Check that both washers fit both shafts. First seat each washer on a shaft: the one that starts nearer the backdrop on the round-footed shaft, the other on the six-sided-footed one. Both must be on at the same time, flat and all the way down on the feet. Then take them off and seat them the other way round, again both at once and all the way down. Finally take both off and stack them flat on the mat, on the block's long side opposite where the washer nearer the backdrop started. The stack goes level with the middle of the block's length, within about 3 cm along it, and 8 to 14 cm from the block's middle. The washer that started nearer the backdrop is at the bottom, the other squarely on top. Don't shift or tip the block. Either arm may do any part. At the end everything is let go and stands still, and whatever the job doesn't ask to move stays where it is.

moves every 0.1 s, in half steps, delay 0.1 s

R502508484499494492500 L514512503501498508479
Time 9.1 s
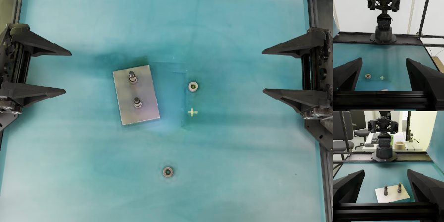C577 R545619296400501506506499600064 L461624297600502494494496400065

R503518468499488486500 L525524507502498516479
R508522447500480478500 L553546514503494532488
R509524437501476474500 L574558520503492545500
R509522431501474472500 L594572524504492557500
R508520428501472472500 L606584527505492563500
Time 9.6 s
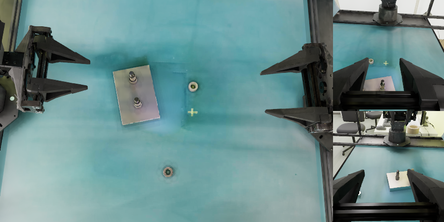C577 R547627287402517494494499600064 L470634299597525497498495400045

R507520430503474472500 L609586530503492565500
R507524430505472472500 L609586530503494567500
R507522430507474473500 L609582530501496564500
R508524428507474471500 L608582528499496564500
R505522430509474471500 L610580528499496564500
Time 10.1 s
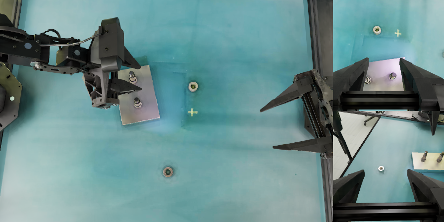C577 R550634271412540476474501596064 L493657305570572502505498400045

R505524430511474473500 L609576530499498564500
R504516442508478479500 L606570529500498540500
R503510452508482485500 L604564529500496516500
R499500472503490492500 L584554523
R495492487 L569544517503498494500
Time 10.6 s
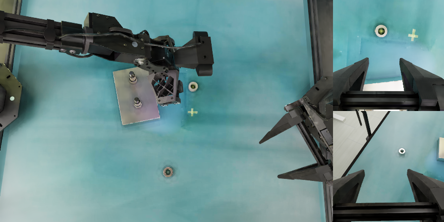C577 R552641259426558465458501591064 L515680310538592502508499400045

R492486495 L545526511503500492500
R492484497 L531512507501500490500
R492486497 L521492506501500490500
R492484499 L518476504501500490500
R494488499 L514468503501500492500
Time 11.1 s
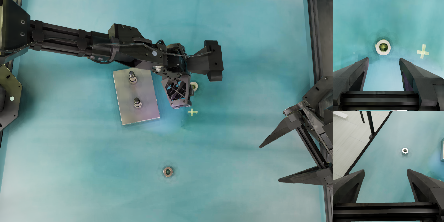C577 R552641257427558464457502590064 L520691312538593503509499400045

R496494500 L514464501501500492500
L514466501501500492500
L514466501501500492500
L512468503501500492500
L510472501501500492500
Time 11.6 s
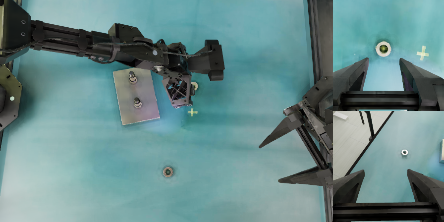C577 R552640257427558464456501590064 L521690312539592503509499400045

L506478501
L504486502
L502492502
hold
hold
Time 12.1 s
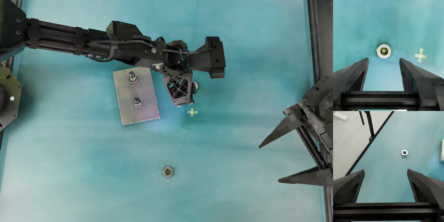C577 R552640257427558464457501590064 L522687312541591503509499400045

hold
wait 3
R488512501503502494480 L512508501
R474522499505504490480 L526512505500500498500
R448546498510508481489 L526532505
R428560496513510473500 L516552504
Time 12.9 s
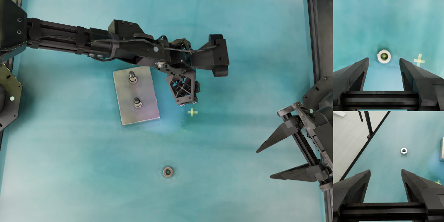C577 R549643257429562466458501591045 L525686313544590503509499400045

R410582498516510465500 L502558500
R400592497516512461500 L492558501499500508500
R394596497517512458500 L488546501499500508500
R394594495517510458500 L488536501499500508500
R398590495512508465500 L490528501
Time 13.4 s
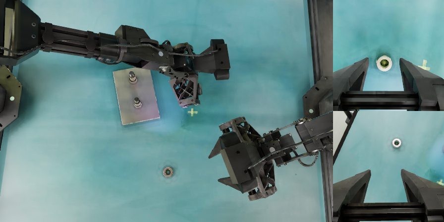C577 R528663256448583481466501594045 L527691313544590503509499400045

R404584498509508473500 L490528499
R424572498505504486500 L490528499
R442562498502502496500 L490528499
R466544498 L490524499
R480528498 L494512499
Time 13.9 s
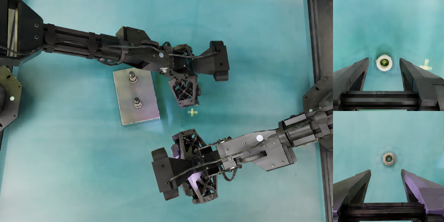C577 R510683255462592488471501596045 L526694313542591503509499400045

R490506499 L498506500
R494492499
R496482500
R498482502
R498482500
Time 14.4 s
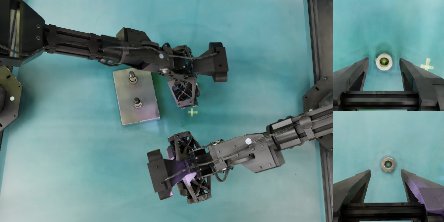C577 R509687255462592488471501596045 L525695313541591503509499400045

R498482502
R498482500
R498484500
R500488500
R500492500
hold
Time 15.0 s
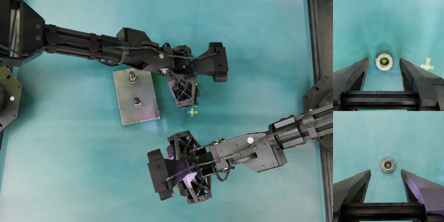C577 R508685255461591488471500596045 L525695313541591503509499400045

hold
hold
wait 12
R496516502 L500502500500500500469
R494534499 L498506500500500500469
R492554501500502498500 L498506500500500500481
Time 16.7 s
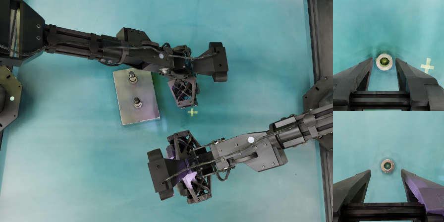C577 R508685255460591487471500596045 L525695313541591503509499400028

R494564501 L500504500500500500490
R496558504 L500506500500500500490
R500546502 L500506500500500500490
R500530502 L508492501500500496490
R502522502 L516476502501500492490
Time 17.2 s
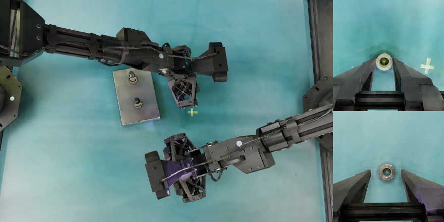C577 R506694255460591487471500596045 L525695313541591503509499400024

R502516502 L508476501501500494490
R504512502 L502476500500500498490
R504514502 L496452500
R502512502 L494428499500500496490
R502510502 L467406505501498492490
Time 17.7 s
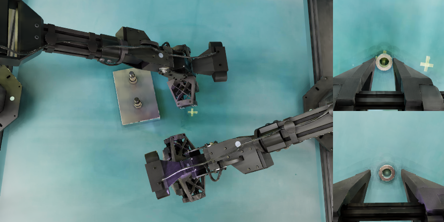C577 R506695255460591488471500596045 L525693313540591503509499400024

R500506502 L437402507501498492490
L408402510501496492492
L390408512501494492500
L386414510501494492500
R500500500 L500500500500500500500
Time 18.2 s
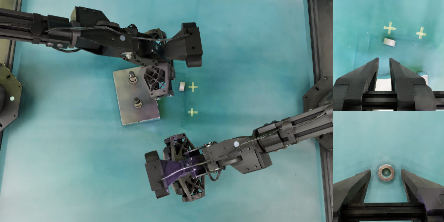C577 R506696255461591488471500596045 L507675314544590504511499401014

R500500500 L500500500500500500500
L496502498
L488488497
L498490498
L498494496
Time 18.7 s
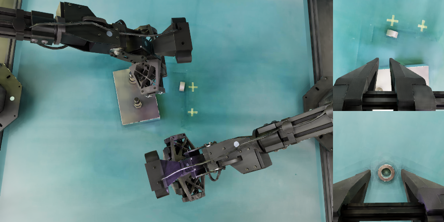C577 R506696255461591488471500596045 L505674315544590505512499401014

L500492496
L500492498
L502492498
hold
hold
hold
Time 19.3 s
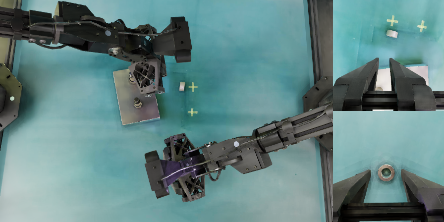C577 R506696255461591488471500596045 L505673315544590505512499401014

L510508497500500498487
L518516498500500498487
L524544499
L530570497500500504500
L533574495
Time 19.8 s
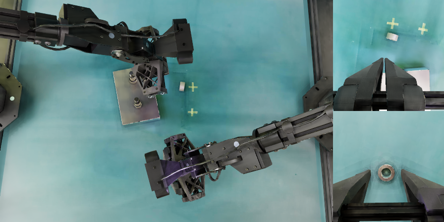C577 R506697255461591488471500596045 L507676315545589505512499401000

L528572497500502504500
L519562496
L508554497500502504500
L504534496
L502522496
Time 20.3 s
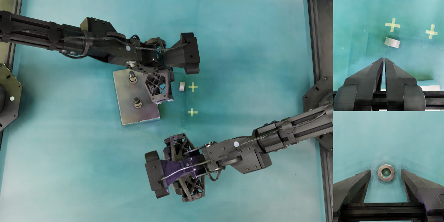C577 R506697255461591488471500596045 L510689315543590505512499401000

L504510496
L504510496
L504510498
L504504496
L504502498
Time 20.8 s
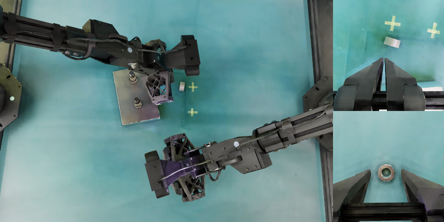C577 R506697255461591488471500596045 L510691315542591504512499401000

hold
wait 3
L514500497500500498500
L530500497500500496500
L535502494
L531504493
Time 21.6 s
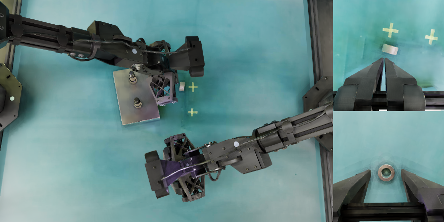C577 R506697255461591488471500596045 L514691314543590504511499401000

L527502495500502500500
L526502497
L523498496
L521496496
L517478492500502500540
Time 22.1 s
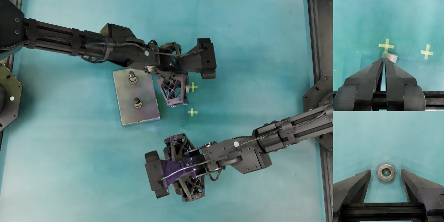C577 R506697255461591488471500596045 L520691313544590504510499401000

L517460492500502498540
L505474490500502500533
L495492491500502504514
L494498497
L496494500
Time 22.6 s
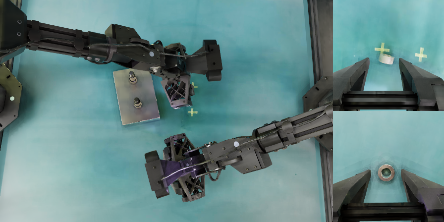C577 R506697255461591488471500596045 L521689311542591503509499400043

L500494500
L500492500
L500492502
L500492500
L500492502
L500494500
L500492500
L502492500
L502492500
L502494500
L500496500
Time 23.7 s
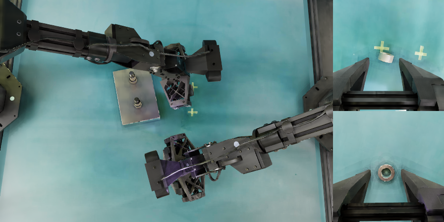C577 R507697255461591488471500596045 L521689311541591503508499400043

hold
hold
hold
hold
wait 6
L487492505500498498460
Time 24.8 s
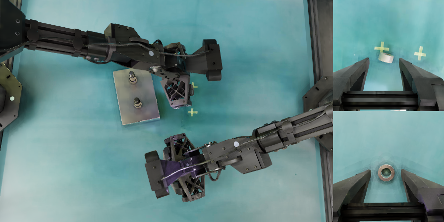C577 R507697255461591488471500596045 L521689311542591503508499400043

L475484507500498496460
L471512509500498500471
L473542509501498506491
L481556508499498506500
L487558509499498506500
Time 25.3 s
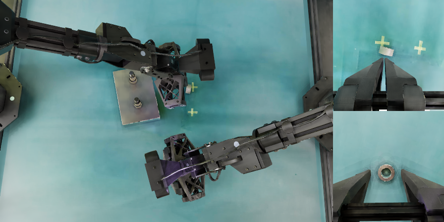C577 R507697255461591488471500596045 L518688311544590503508500400000

L489548509499498506500
L489538509499498508500
L487532509499498508500
L487530509499498508500
L489528507499498506500
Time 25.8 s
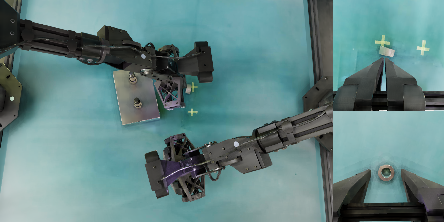C577 R507697255461591488471500596045 L518691311544590503509500400000

L489528507499498506500
L489522507499498506500
L494512501
L496506502
L498504500
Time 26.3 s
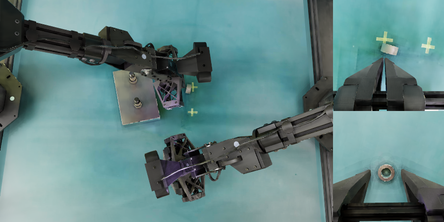C577 R507697255461591488471500596045 L517694312542591504509499400000

hold
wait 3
R514490503
R523478507
R546456521
R563438533500504502500
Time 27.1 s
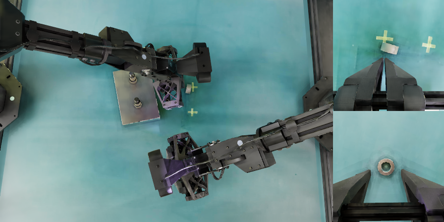C577 R510696256462592488471500596045 L517695312542591503510499400000

R582434557500510502500
R595436574500514502500
R601444587500518500500
R605448592500520500500
R605452592500524500500 L506494501500500498500
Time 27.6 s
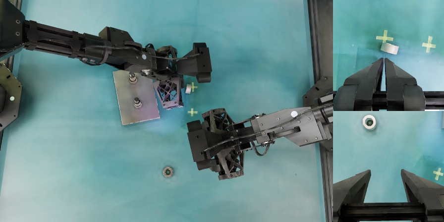C577 R529682270459591491479500598045 L517695312541591503510499400000

R607456592500526498500 L512488501500500496500
R603460587500528498500 L518486500
R598462583500530498500 L521484496
R585472569500528496500 L523484494500502498500
R574478560498526496500 L525486495
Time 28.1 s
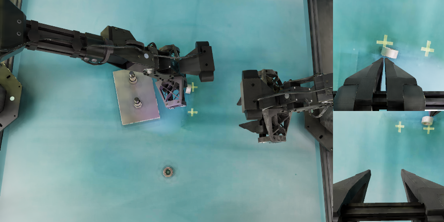C577 R550670289456590500500500600045 L519693313542591504510499400000

R556488544499520494500 L525486493
R541494534499516494500 L525484491
R524504517501508494500 L525484489502504498500
R511508507501502494500 L526484487
R506510501 L526482485
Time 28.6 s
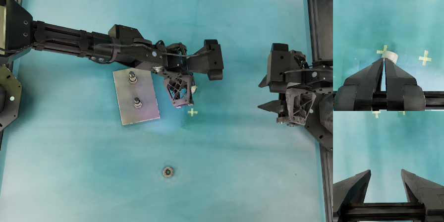C577 R559666297456590505513501599045 L523691313542591504509500400000

R504510500 L524480486
R504510500 L514482483500504498540
R502510500 L502486482500504500540
R502510500 L500490484500504500533
R502506500 L503488486500504500514
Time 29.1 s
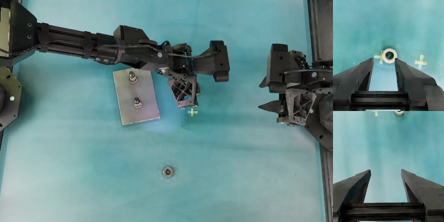C577 R560667297458591505513501599045 L525690311541591503508500400035

L503488488
L505488490
L507486491
L507486491
L507488493
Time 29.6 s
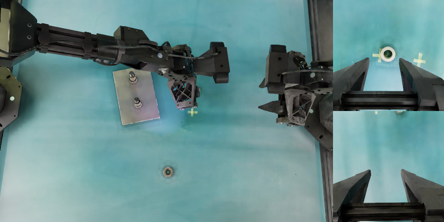C577 R560667297459591505512500599045 L525690311540592503508500400043

L507488495
L502492496
L502492498
L502494500
L502494500
L502494498
L502494500
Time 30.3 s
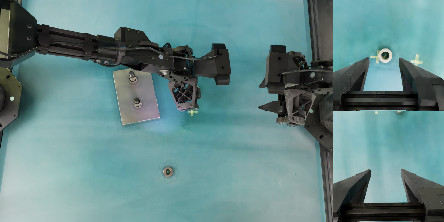C577 R560667297459591505512500599045 L525689310541591503507500400043

hold
hold
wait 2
L510510501500500498500
L522520500500500496500
L512538497
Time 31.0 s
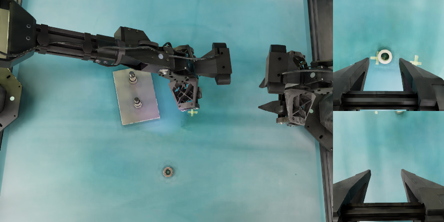C577 R560667297459591505512500599045 L527688310543590503507500400043

L496558496500500504500
L488552499499500508500
L486544499499500508500
L488534499499500506500
L488534501499500506500
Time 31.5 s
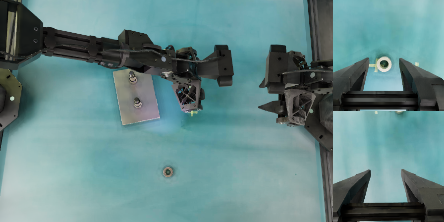C577 R560667297459591505512500599045 L529691310544590503506500400043

L486534501499500508500
L486532499499500508500
L490524499
L492516501
L496508500
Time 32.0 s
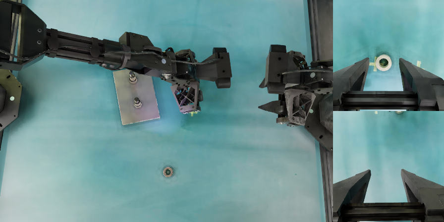C577 R560667297459591505512500599045 L527694309542591503506500400043

hold
hold
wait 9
L500508500
L500516500
L500516500
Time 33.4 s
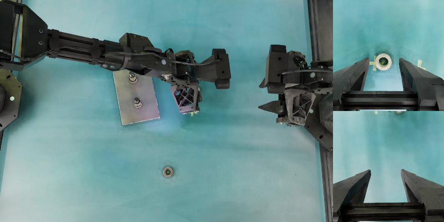C577 R560667297459591505512500599045 L527696309541591502506500400043

L500508500
L500502500500500498470
L500500502500500500470
L498502500500500500481
L500502500500500500490
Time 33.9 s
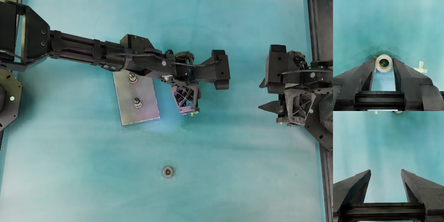C577 R560667297459591505512500599045 L527697310542591502506500400024

L500500500500500500490
L500500500500500500490
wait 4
L508486501500500496490
L514472499501500492490
L508470499501500494490
L502470500500500498490
R494496499500500502500 L496446500
R490490501 L492422501500498496490
R479494490500496504500 L465406508501498492490
